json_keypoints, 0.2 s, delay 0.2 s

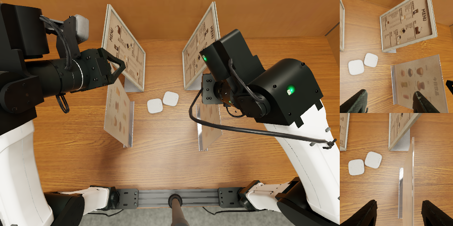R 296 -93 354, 52 3 -85, 3 -100 -1, 45. L 306 154 433, 57 -48 -67, -11 -85 52, 45. Camera 67 29 793, 34 0 -94, -1 -100 0
{"right": {"points": [233.7, -96.2, 456.2, 295.2, -60.4, 354.3, 297.3, -125.0, 353.4]}, "left": {"points": [237.5, 211.1, 512.6, 302.8, 126.3, 449.5, 309.6, 181.1, 416.0]}}

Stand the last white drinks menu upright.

{"done": true}
